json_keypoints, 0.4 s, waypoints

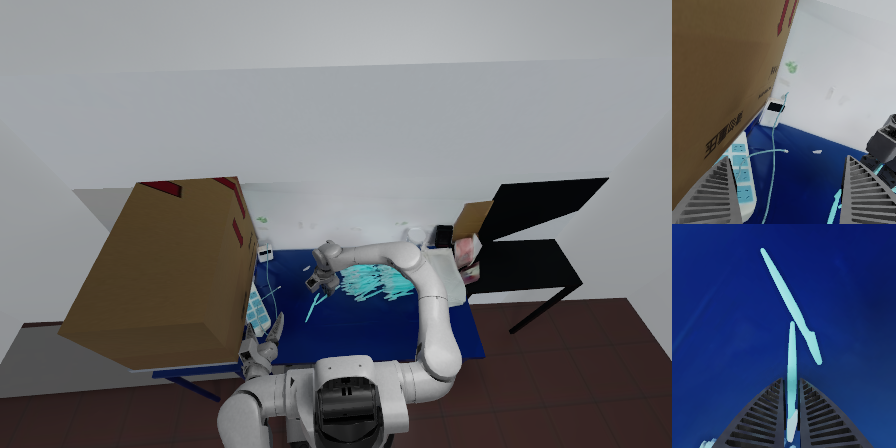R 474 26 26, 0 0 -100, 81 59 0, 14. L 300 261 200, 93 0 -36, 12 -95 29, 119. Camera -129 22 1303, 61 -4 -79, -8 -100 -1
{"right": {"points": [474.1, 25.2, 145.7, 459.9, 15.5, 25.7, 487.4, 35.7, 25.7]}, "left": {"points": [187.9, 260.7, 242.9, 308.0, 195.3, 220.6, 291.9, 327.1, 179.8]}}

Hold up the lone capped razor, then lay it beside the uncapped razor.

{"right": {"points": [475.1, 25.7, 133.1, 460.6, 15.8, 13.2, 488.6, 36.2, 13.1]}, "left": {"points": [187.9, 260.7, 242.9, 308.1, 195.0, 220.7, 291.9, 327.4, 179.7]}}
